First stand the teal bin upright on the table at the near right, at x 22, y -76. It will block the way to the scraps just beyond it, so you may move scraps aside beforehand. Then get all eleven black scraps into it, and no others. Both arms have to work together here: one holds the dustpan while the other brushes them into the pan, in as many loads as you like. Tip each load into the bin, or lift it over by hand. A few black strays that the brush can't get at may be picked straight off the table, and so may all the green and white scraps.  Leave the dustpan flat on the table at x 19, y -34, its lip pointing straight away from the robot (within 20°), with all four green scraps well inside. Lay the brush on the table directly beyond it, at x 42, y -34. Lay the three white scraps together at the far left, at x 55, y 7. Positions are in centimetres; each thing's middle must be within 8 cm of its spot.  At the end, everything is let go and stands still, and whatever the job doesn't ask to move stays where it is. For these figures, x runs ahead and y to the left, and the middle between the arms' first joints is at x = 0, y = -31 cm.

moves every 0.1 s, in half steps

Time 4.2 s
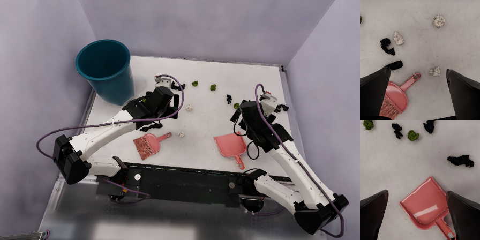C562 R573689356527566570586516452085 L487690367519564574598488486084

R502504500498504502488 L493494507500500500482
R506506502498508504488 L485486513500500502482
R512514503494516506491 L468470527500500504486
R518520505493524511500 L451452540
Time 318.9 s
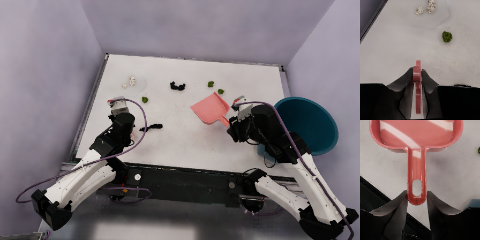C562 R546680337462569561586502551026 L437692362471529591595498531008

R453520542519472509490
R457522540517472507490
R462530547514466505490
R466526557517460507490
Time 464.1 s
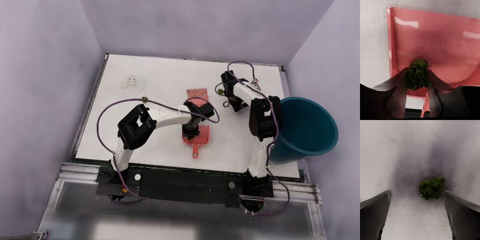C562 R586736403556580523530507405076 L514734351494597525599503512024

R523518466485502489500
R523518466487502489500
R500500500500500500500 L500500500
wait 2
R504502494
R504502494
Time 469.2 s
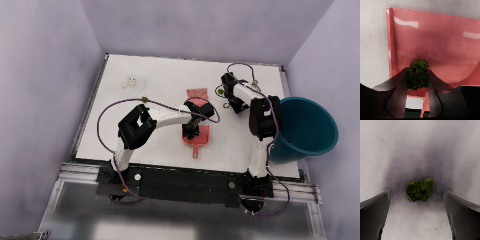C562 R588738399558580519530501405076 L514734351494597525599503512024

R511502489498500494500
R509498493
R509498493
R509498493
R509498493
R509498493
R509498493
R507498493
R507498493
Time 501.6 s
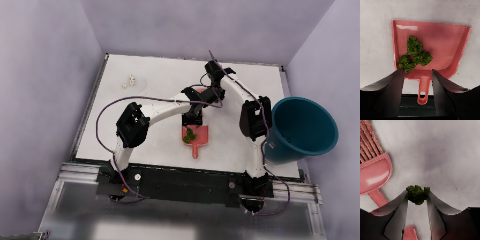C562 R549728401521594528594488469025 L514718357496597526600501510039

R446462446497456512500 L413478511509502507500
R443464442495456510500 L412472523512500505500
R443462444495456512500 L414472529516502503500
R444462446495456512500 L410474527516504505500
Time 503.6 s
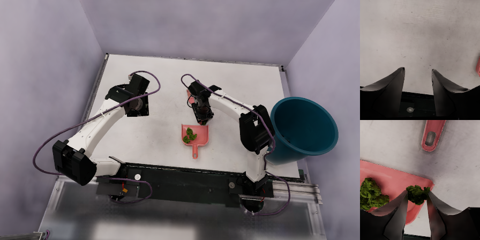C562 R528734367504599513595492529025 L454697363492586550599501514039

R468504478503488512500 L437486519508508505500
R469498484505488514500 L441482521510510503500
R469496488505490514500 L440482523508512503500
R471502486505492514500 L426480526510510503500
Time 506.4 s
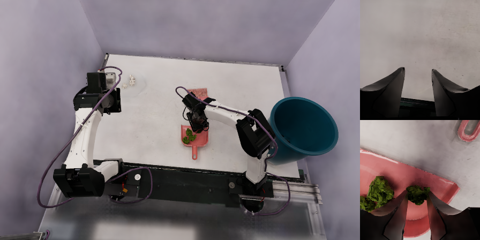C562 R522740359501599517594494533025 L427690367492579561599502511039

R488486479496496506500 L501506510
R488486479496496506500 L499506508
R488486479496496506500 L499506508
R488486479496496506500 L501506508
R488486479496496506500 L501506508
R488486481496496506500 L499506508
R491486487496496506500 L499506508
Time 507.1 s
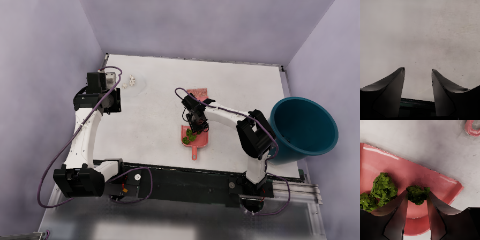C562 R521740356499599516594495534025 L427690367492579561599502511039

R496488494 L501506508
R498492500 L499506508
R500492500 L499508508
R500492502 L501506508
R500492502 L501506508
R500492502 L499506508
R500492502 L499506508
R500492502 L499506508
R500492502 L501508508
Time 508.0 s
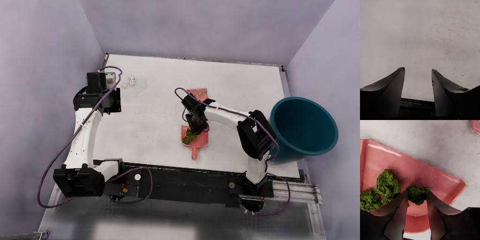C562 R520739356498599515594497535025 L427690367492579561599502511039

R500492504 L501506508
R500496504 L499506508
R500498504 L500504506
L500504506
R500500504 L500504506
R500498504 L500504506
L500504506
L500504504
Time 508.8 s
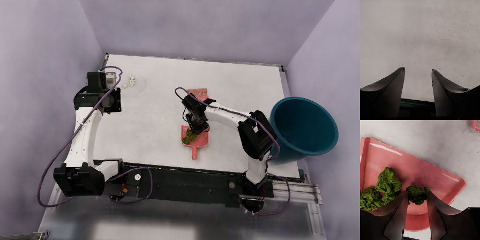C562 R520739355498599515594497535025 L427690368492579561599502511039

L500504504
hold
hold
hold
R498498502502500500516
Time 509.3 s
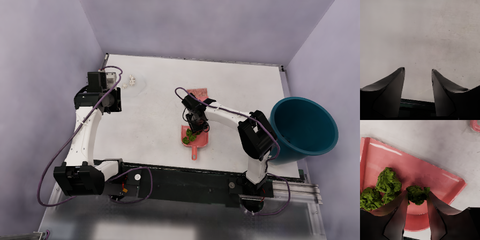C562 R520739355498599515594497535027 L427690368492579561599502510039

R498496502502500500516
R498496502502500500513
R500494502
R498486504
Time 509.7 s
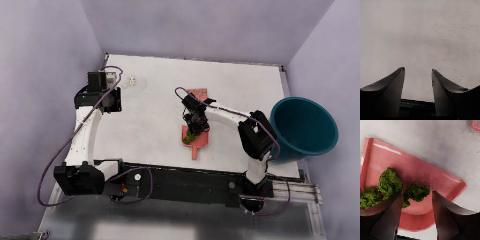C562 R520738355498599515594497535041 L427691368492579560599502510039

R498478504
R494456506
R491434513
R489420517
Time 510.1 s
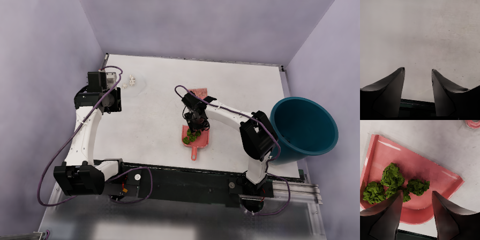C562 R520734356498599514594497535041 L427691368492579561599502510039

R491418515
R508432503502500502500
R522446494502500500500
R545450486508502501500
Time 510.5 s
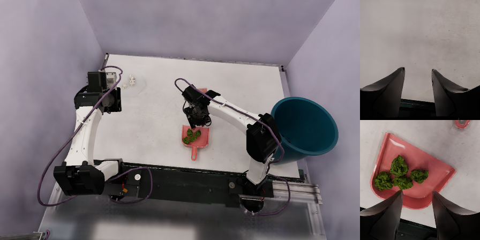C562 R520723356496599517594498535041 L427691368492579560599502510039

R563446485514504503500
R555462486510504501500
R559464487512504501500
R559470491514504501500
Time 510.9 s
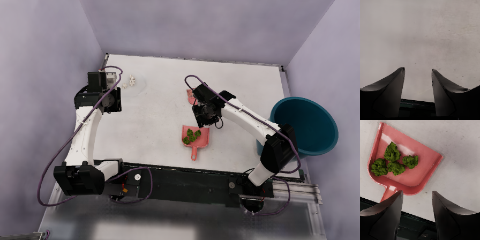C562 R527714354492597523595500533041 L427691368492579560599502510039

R561482489512504497500
R565470491516504501500
R566460495518504501500
R560472495514502499500
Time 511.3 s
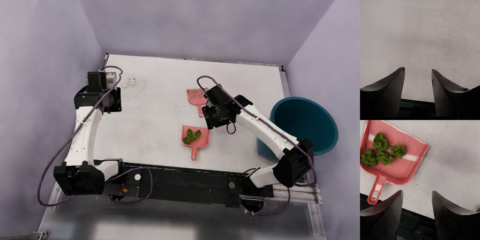C562 R537707351490595531595500530041 L427691368492579560599502510039

R564468493516504499500
R567470491514502499500
R561480489512502497500
R565472489512502497500
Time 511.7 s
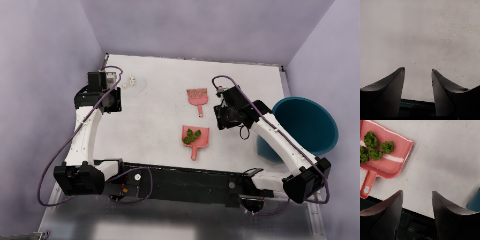C562 R546699350488591540596500528041 L427691368492579561599502510039

R561470487512502499500
R555478488508500499500
R553480488508500499500
R543486489506498500500
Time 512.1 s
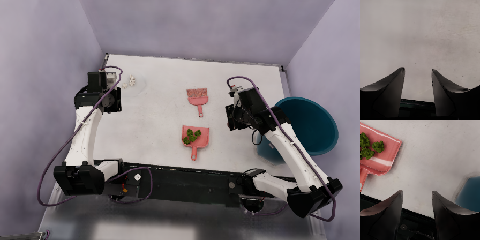C562 R555692349488587548597499525041 L427691368492579561599502510039

R535492491
R530498494500498498500
R522500498500498498500
R516500501502498500500
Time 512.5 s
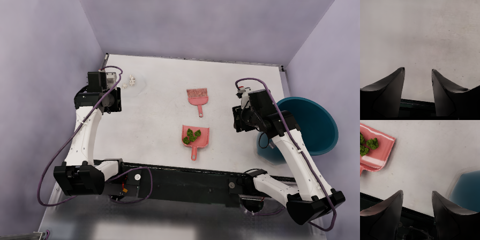C562 R561689347489585551597498524041 L427691368492579561599502510039

R514498503
R508502505
R503514508
R499522510
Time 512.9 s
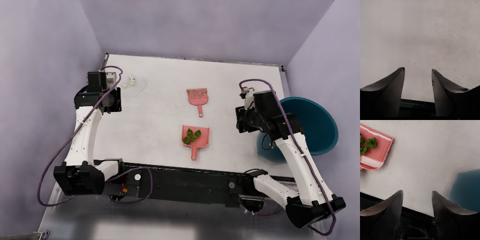C562 R562688346489585552597498524041 L427691368492579561599502510039

R497528510
R497530512
R495520516
R496510520
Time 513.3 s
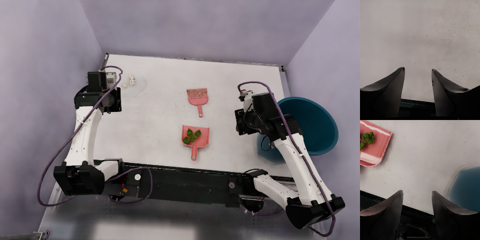C562 R563691344489586550597498524041 L427691368492579561599502510039

R494506523
R494506521
R494506521
R496506520
R496508520
R496508520
R496508520
R496508520
R494506521
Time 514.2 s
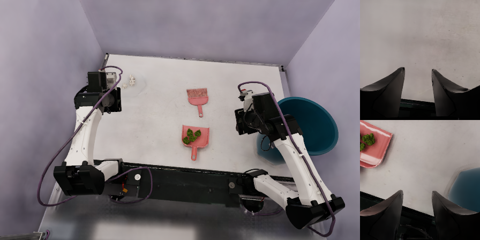C562 R563691345489586551597498525041 L427691368492579561599502510039

R495506518
R495506514
R497506510
R497506508
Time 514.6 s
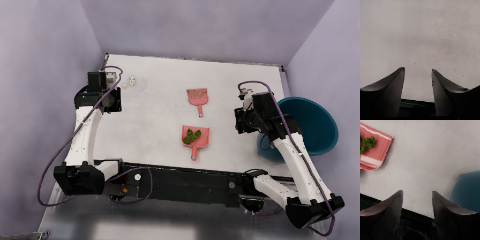C562 R562691346488585551597499525041 L427691368492579561599502510039

R496506506
R498506506
R498506506
R498506506
R498506506
R498506506
R498506506
R498504504
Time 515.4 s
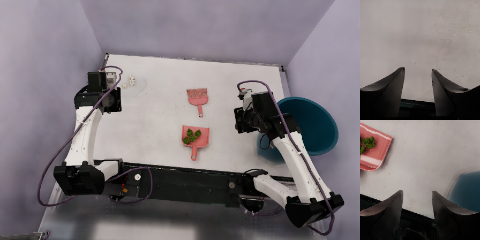C562 R562692347488585551597499525041 L427691368492579560599502510039

R498502502
hold
hold
hold
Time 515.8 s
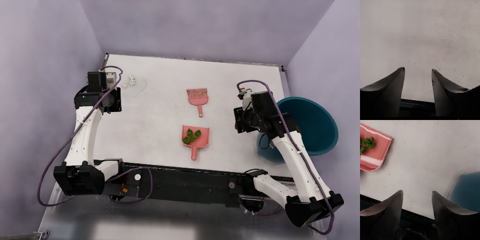C562 R562692347488585551597499525041 L427691368492579560599502510039

hold
hold
hold
hold
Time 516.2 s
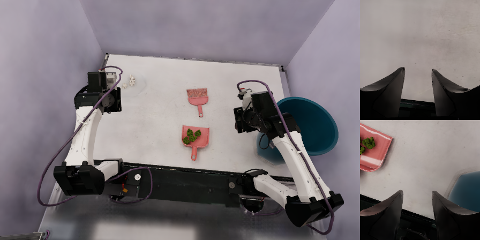C562 R562692347488585551597499525041 L427691368492579560599502510039

hold
hold
hold
hold
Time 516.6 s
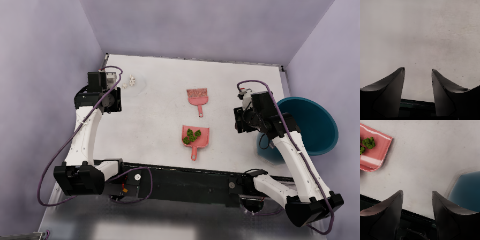C562 R562692347488585551597499525041 L427691368492579560599502510039

done
